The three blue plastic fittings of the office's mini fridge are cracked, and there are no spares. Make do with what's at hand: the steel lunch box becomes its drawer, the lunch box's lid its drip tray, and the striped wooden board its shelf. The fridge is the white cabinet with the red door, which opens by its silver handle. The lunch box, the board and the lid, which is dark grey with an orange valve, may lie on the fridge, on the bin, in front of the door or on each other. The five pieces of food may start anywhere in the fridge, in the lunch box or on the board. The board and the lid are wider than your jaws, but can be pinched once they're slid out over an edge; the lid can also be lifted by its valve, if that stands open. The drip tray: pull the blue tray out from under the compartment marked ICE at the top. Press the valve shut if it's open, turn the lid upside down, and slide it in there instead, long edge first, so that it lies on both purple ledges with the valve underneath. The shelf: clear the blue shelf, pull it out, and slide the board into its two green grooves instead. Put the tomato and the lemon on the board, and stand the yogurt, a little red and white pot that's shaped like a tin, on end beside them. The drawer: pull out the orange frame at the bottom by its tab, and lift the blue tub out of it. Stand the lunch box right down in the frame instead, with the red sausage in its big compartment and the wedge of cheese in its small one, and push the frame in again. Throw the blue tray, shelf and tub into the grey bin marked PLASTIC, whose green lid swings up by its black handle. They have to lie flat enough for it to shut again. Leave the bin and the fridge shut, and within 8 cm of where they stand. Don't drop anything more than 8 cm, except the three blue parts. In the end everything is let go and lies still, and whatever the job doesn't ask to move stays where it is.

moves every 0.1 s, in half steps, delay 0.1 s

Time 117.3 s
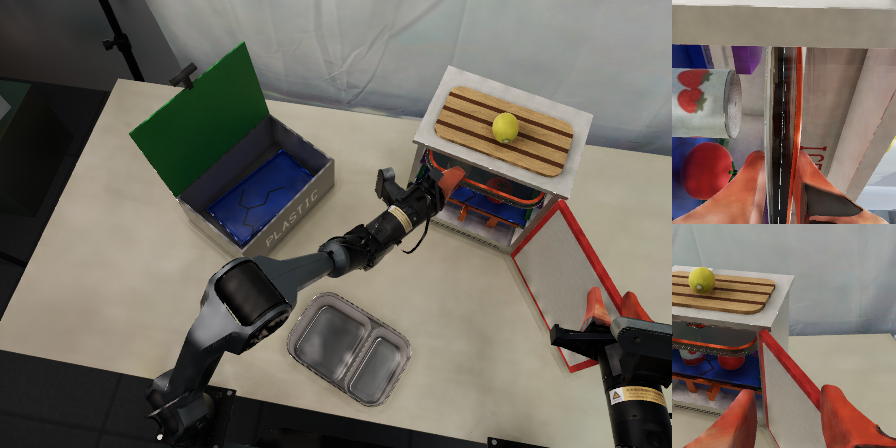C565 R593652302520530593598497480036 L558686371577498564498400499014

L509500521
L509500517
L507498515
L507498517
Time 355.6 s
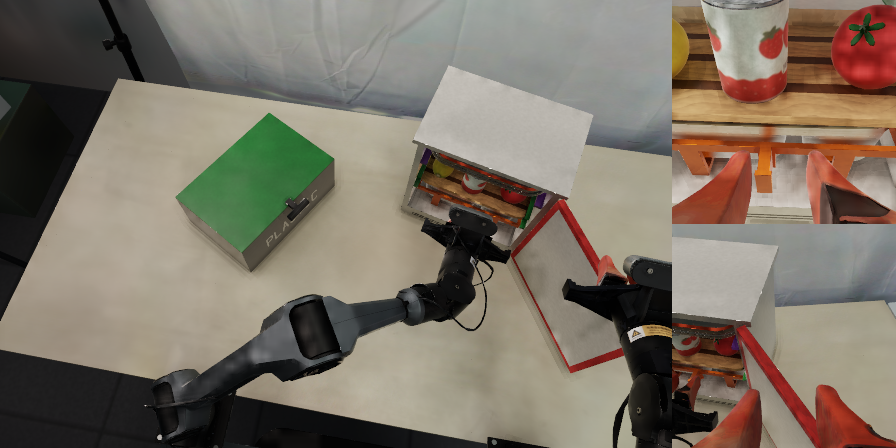C565 R601654316523552582597497475031 L566707361538541583591500459029

R540538546468510513500 L451456463494504503500
R540544546468510513500 L447460464494504503500
R542548546468508513500 L440466465494504503500
R541552542468508513500 L442474465494504503500
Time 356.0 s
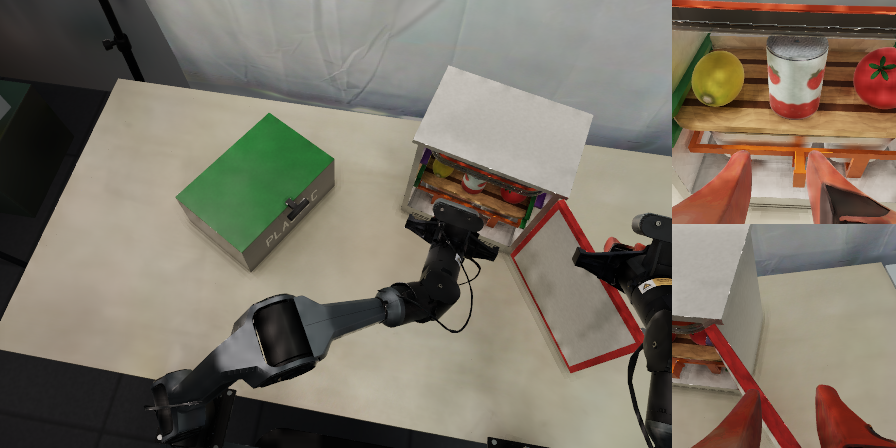C565 R608661324523568570595499470031 L555697358537541583591500460029

R545554527468508513500 L439478463492504503500
R549562514468510515500 L439478461494504503500
R548562506470510513500 L443482461494504503500
R546562482470508513500 L443490461492504503500
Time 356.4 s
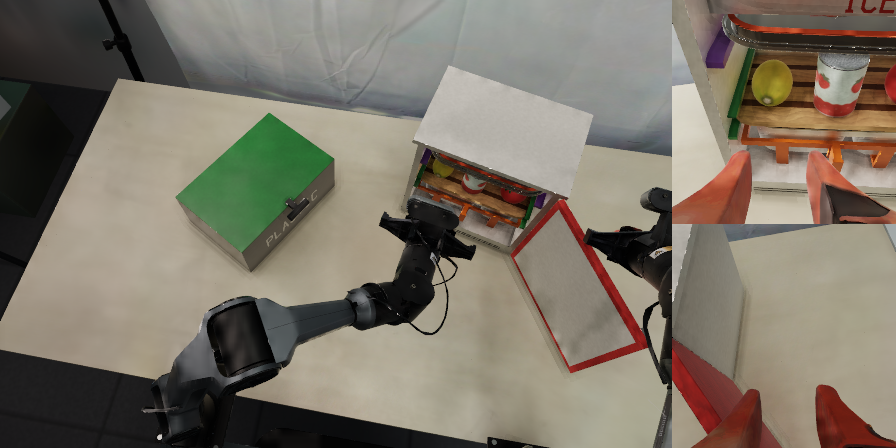C565 R616669329522580556594500465031 L543690355535542584592501461029

R542562461471506511500 L443494461492506503500
R542564446471506511500 L439496461492504503500
R528548459479504509500 L462504468492506501500
R489542455483502509500 L460506464492506501500
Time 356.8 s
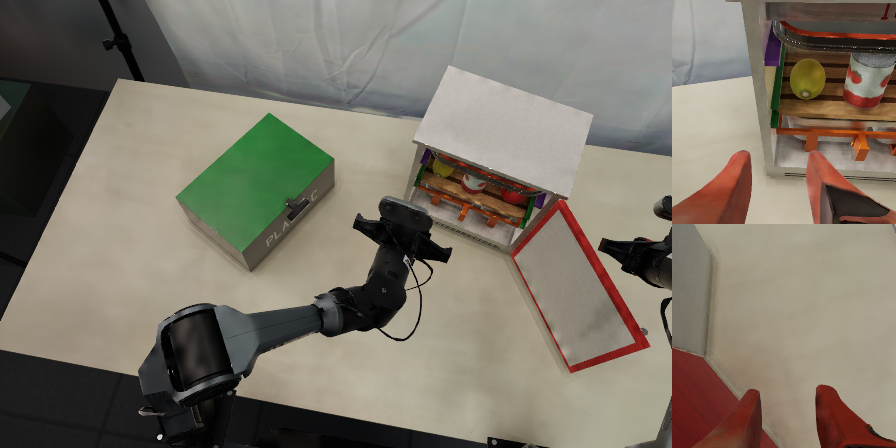C565 R623676323521587545592498461031 L532686352534543584592502462029

R457536450487500508500 L447508460492506503500
R447532448489498508500 L445510460492504503500
R433520452493494505500 L443510463492504503500
R424514458496488503500 L444512465492502503500
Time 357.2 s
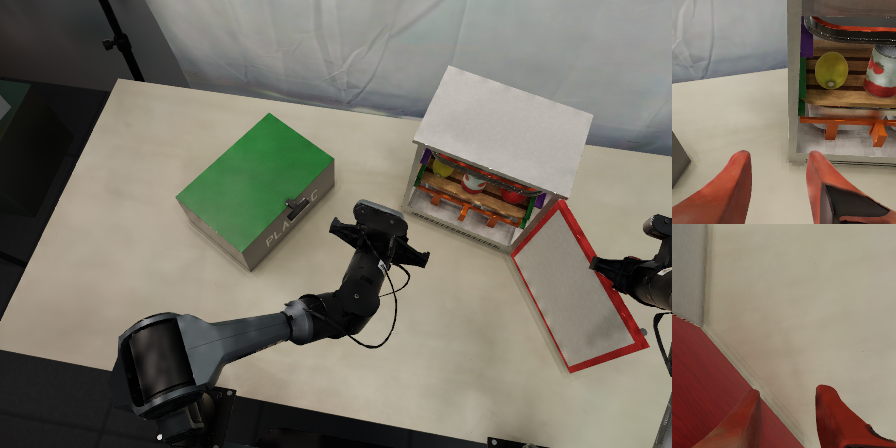C565 R617679317518589543592500462031 L522684349533544583592502462029

R412516456496484503500 L440514465490502504500
R433518464494488503500 L461516472492504501500
R433520473494488503500 L460516476492502503500
R423520478494488503500 L456518477490502504500
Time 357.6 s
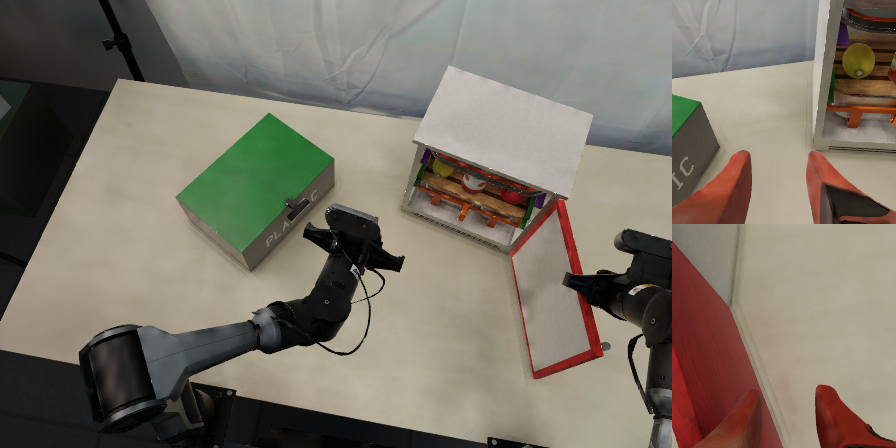C565 R605679313516587546595499469030 L512683347531545584593503464029

R409520478494486503500 L445516477490500504500
R434520480494490503500 L462518478490502502500
R435518488494490501500 L463518482490500502500
R428516496494490501500 L457516485490498504500
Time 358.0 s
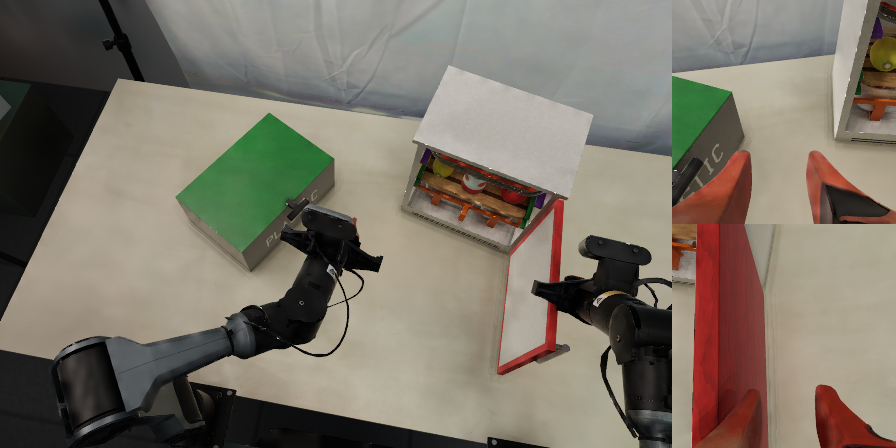C565 R593679312512587548597499477030 L503682346528546584594503467029

R415514502496488501500 L447516486490496504500
R439514498496492503500 L465518485492500503500
R440514508496490501500 L464516488490498502500
R435514521498486500500 L458514491490496502500
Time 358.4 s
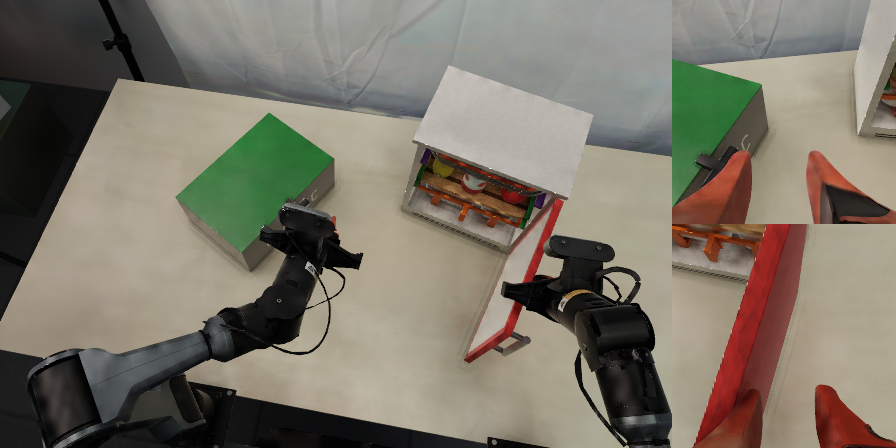C565 R582679314509586550598500483030 L494681346523548585596504471029

R422512533500484500500 L448510494488494502500
R442508528500490500500 L468514491490498502500
R445504537502488500500 L468512491490498502500
R441502550504486501500 L464512490490498500500
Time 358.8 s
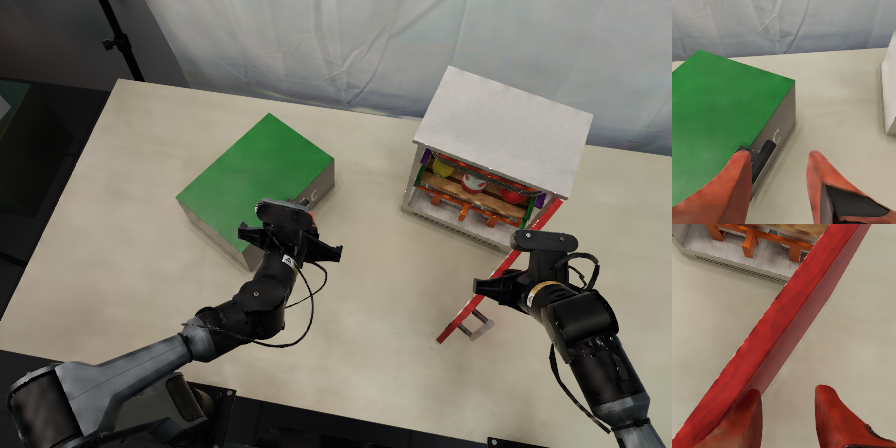C565 R573681318507587550599498490030 L485680347518550585597504477029

R431500562506484501500 L454510491490496500500
R447500549505488503500 L472512488490500500500
R452498554506488501500 L474512488492500499500
R456498564506486501500 L469510487492498499500
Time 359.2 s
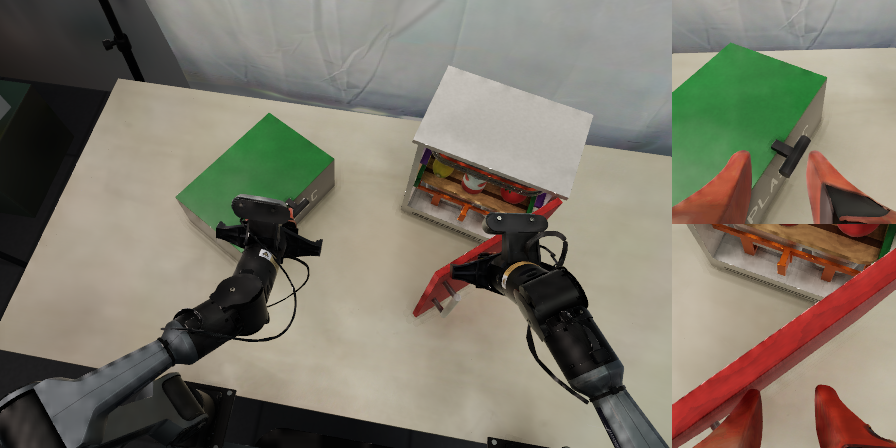C565 R565681326503586551600499496030 L476679348512552584598505483029

R448496577506482501500 L462508488491498497500
R459496559506484501500 L476510488491500497500
R464496565507484503500 L477510485491500497500
R467496572507484503500 L475508484491500497500
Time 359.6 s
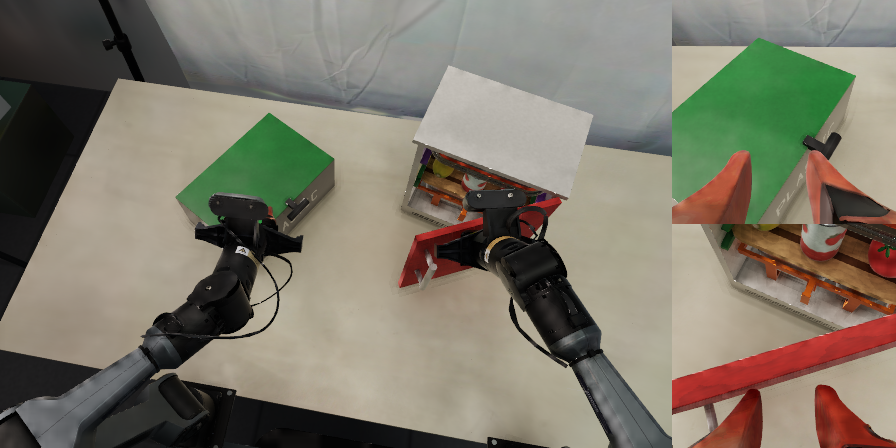C565 R559681336500585553600498504030 L468677347508554584599504488029

R468496586509480503500 L465506483493500497500
R477496567507486503500 L479510485493502497500
R487496569509486503500 L481508481495502497500
R495494578509484503500 L476504480495502495500
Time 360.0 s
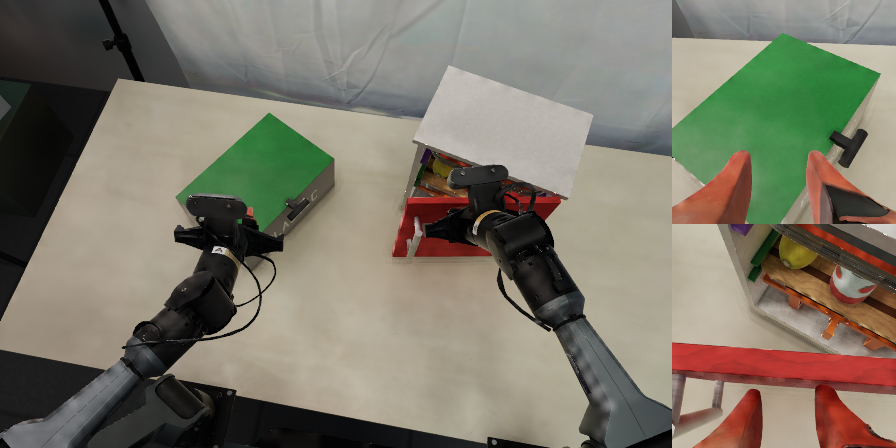C565 R555681347494584554599499513030 L460676346505555583600504492029

R499494581509484503500 L474502480497502494500
R504494585509484503500 L466498475497500494500
R510494584509484503500 L461494472499500492500
R510494561508488501500 L460488468503500493500
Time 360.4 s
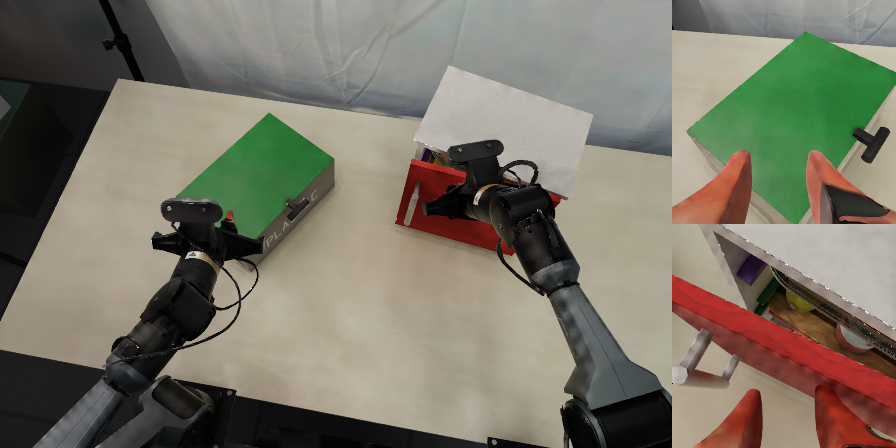C565 R556681359488582556598500522030 L450673342501555584600502497029

R508496535506494501500 L466484465507502493500
R505496517 L470482464509504494500
R509498517 L472480466511504494500
R497484492 L485482470513504496500
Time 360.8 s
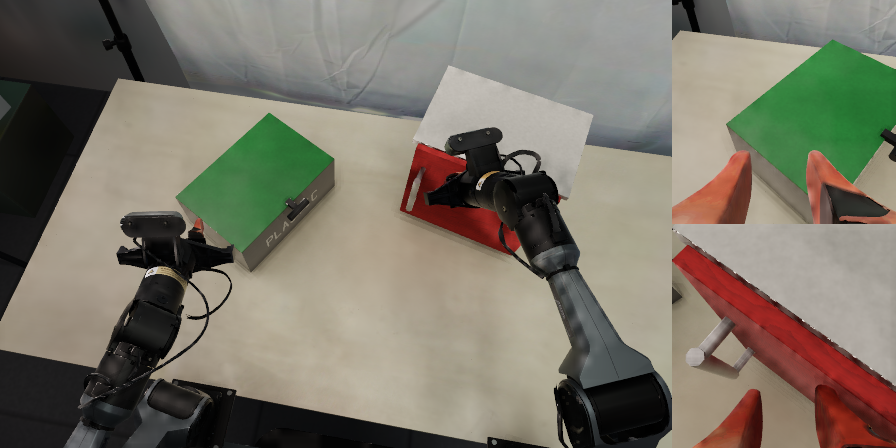C565 R555681362486582556597500525030 L440669336498551586600500502029

R487468468 L496478474516504497500
R484466462 L503486483512504498500
R479456449 L500486486512504498500
R479458445 L500490486510504498500
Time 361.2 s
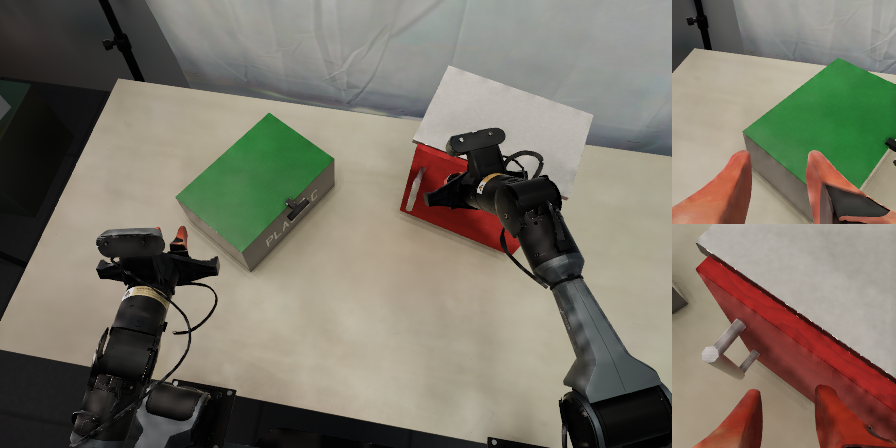C565 R554675359486579560597499524030 L437664331497544590600500503029

R482464442494500499500 L502492488508506501500
R489476457494500499500 L512496496508508497500
R492478463 L512498500506508497500
R493478467 L514498502506506497500
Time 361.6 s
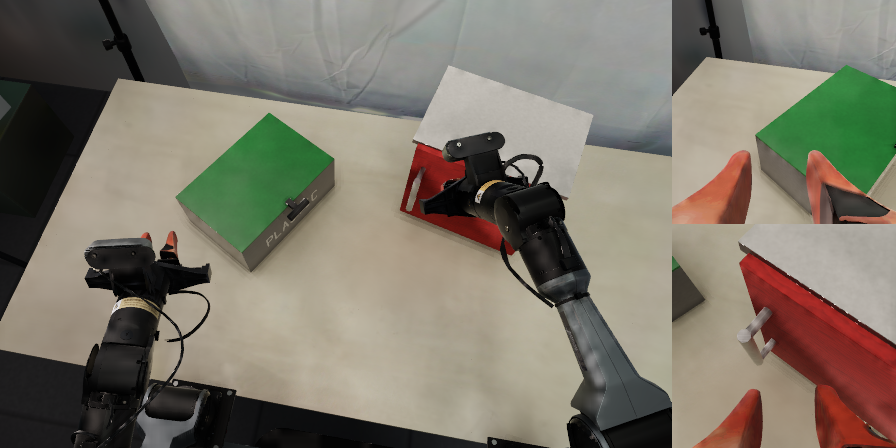C565 R551670353486580559597500524030 L435663329496541591600502504029

R491476467 L514498502506506497500
R493478469 L515498504505506495500
R493482473 L513500504505506495500
R496486474 L513500504504506497500
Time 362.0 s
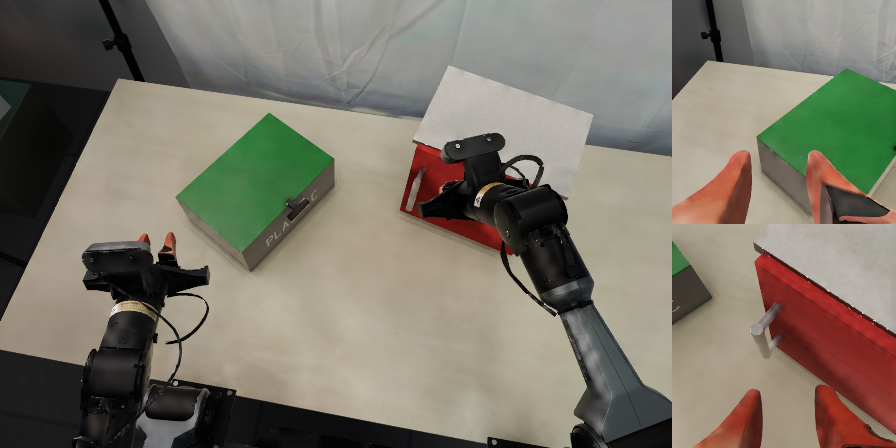C565 R549666350485580559597500525030 L435662328495540592600502504029

R496486476 L513500504504506497500
R496486476 L515500506504508497500
R496486476 L515500504505506495500
R499490480 L515500506505506495500
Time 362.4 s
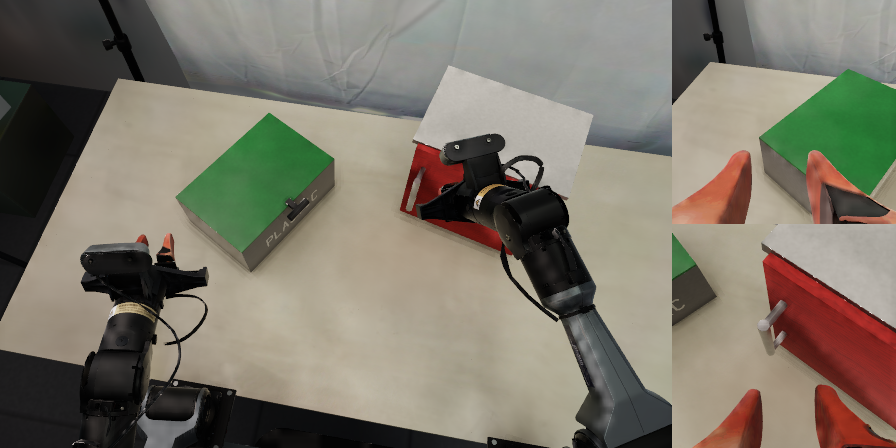C565 R548664348486580559597500525030 L434662327495539592600503504029

R501494484 L515500508503506495500
R502498486 L515500508503508495500
R502498486 L515500508503508495500
R502498488 L513502508503506495500
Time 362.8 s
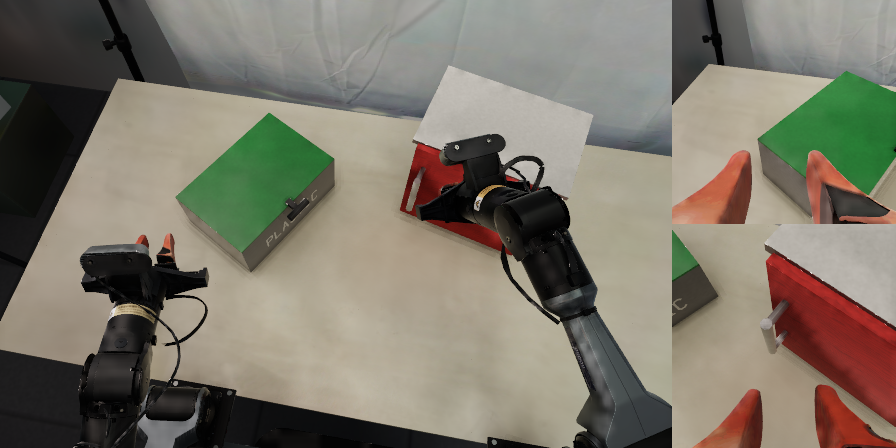C565 R548664348486580559597500524030 L435662328497538592600502503029

R502500488 L509502505
R500500490 L503502504
R501500494
R499502496
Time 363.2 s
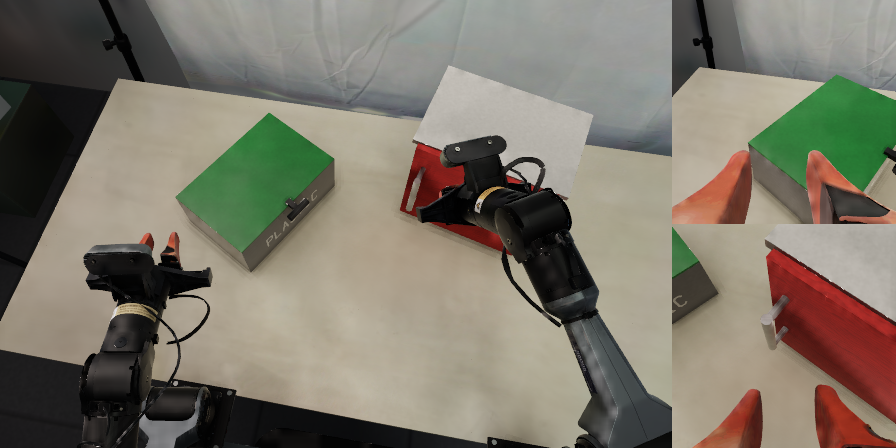C565 R549663346486580558597499524030 L436662328498537593600500501029

hold
hold
hold
hold
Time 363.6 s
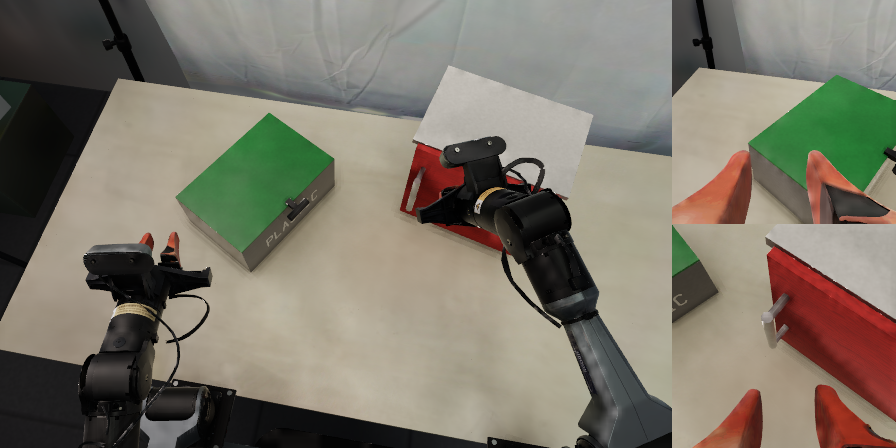C565 R548663346486580558597499524030 L436662328499537593600500501029

hold
hold
hold
hold
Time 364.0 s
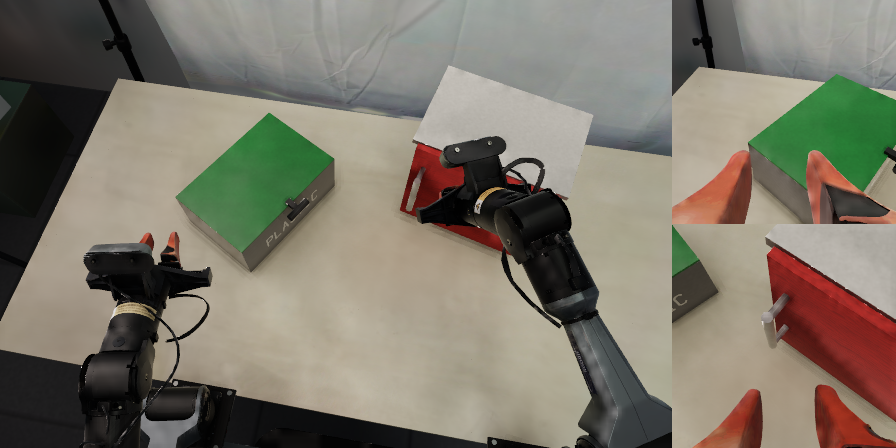C565 R548663346486580558597499524030 L436662328499537593600500501029

hold
hold
hold
hold
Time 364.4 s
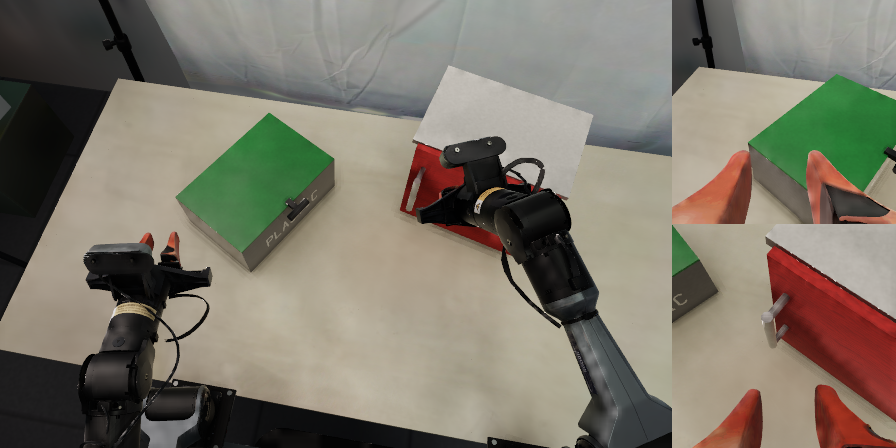C565 R548663346486580558597499524030 L436662328499537593600500501029

hold
hold
hold
hold
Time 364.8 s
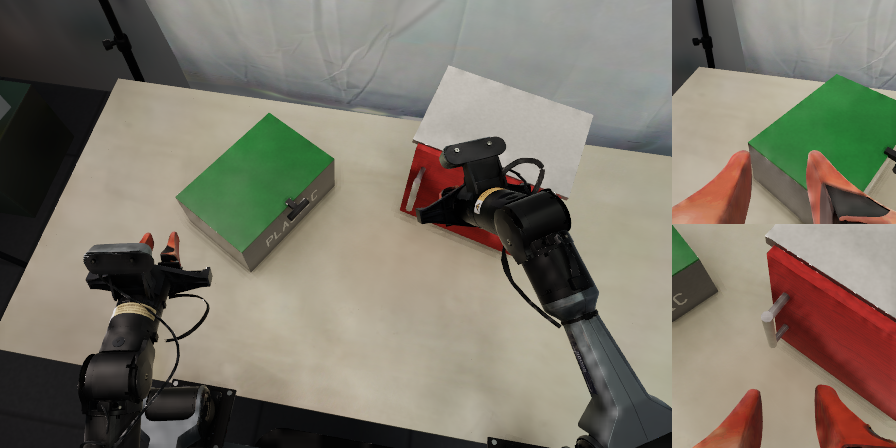C565 R548663346486581558597499524030 L436662328499537593600500501029

hold
hold
hold
hold
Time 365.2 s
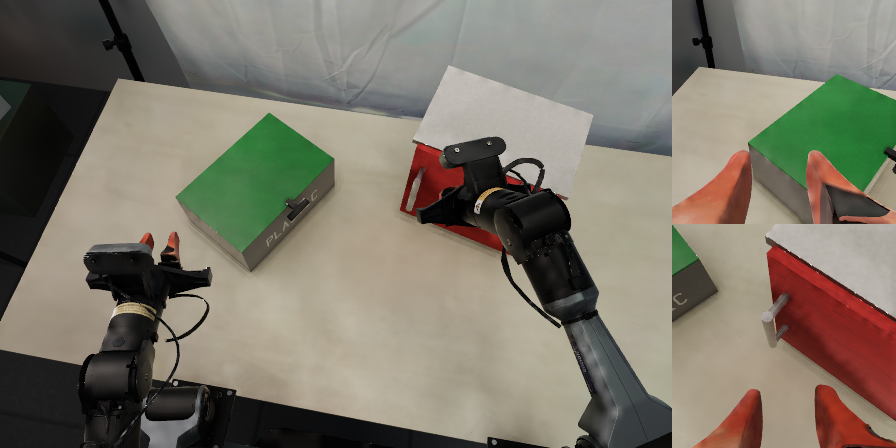C565 R548663346486581558597499524030 L436662328499537593600500501029

done
